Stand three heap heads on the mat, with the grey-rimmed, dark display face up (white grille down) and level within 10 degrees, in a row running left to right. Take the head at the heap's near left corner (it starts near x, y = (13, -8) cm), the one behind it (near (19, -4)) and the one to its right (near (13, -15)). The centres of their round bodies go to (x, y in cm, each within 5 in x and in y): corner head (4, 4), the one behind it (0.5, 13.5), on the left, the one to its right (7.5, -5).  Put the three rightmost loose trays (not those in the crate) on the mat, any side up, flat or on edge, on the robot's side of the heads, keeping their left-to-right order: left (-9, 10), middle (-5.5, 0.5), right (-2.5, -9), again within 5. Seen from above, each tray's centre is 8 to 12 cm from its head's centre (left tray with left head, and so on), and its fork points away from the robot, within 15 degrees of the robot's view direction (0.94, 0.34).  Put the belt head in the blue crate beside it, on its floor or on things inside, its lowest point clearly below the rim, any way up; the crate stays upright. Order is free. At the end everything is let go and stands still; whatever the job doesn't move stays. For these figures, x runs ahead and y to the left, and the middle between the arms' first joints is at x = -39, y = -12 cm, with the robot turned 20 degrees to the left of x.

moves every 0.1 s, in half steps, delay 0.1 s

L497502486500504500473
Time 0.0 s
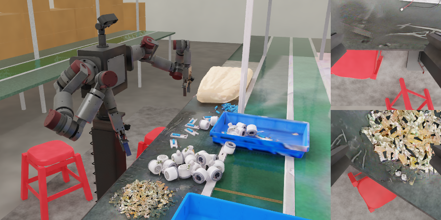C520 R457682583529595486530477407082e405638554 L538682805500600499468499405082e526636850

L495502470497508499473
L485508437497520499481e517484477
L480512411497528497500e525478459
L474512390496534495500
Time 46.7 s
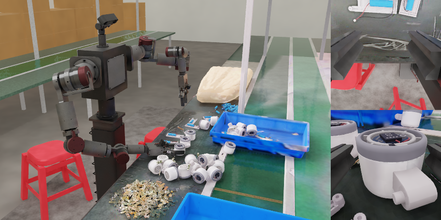C520 R524713664594514530531501405075e388679605 L532689777507600498466500406051e536617839

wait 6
R497492499
R495486498
R490470497
R487454494
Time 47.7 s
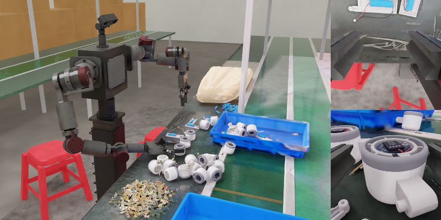C520 R524710664594514531531501405075e387679605 L532689777507600498466500406051e536617839

R508458493500502504500
R529468491499504509500
R570476493501506515500
R604486494501508519500
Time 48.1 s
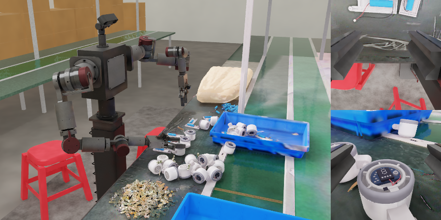C520 R527704662594519529529501404075e388678607 L532689777507600498466500406051e536617839

R626482496502508523500
R633480498503510525500
R632476498501510521500
R623476504501508521500
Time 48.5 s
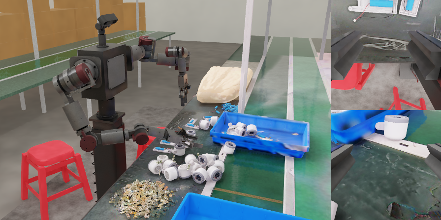C520 R552702660591535522522506403075e410677617 L532689777507600498466500406051e536617839

R606480504501506515500
R589484505502504510500
R566498506500502506500
R552496508
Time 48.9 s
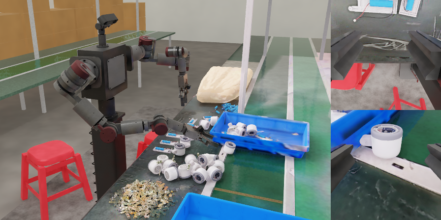C520 R572701660587545518516509402075e432668624 L532689777507600498466500406051e536617839

R530500506
R517500505
R510500503
hold
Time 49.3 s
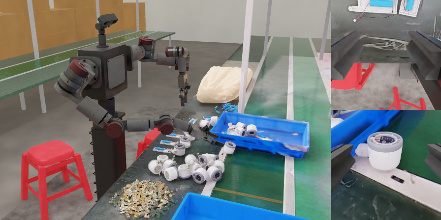C520 R578702660587545518516508402075e438663626 L532689777507600498466500406051e536617839

hold
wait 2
R503502503
R506504504503500501500
R515506507504500500500
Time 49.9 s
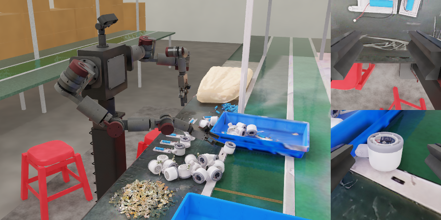C520 R578702661587545518516509402075e439663626 L532689777507600498466500406051e536617839

R522510509504500500500
R529510509
R533508509
R533506509
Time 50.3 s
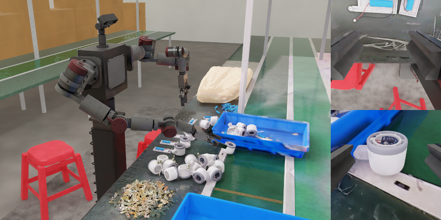C520 R583705662587546519516511402075e443659627 L532689777507600498466500406051e536617839

R529504509
R524502506
R521500505
R517500505
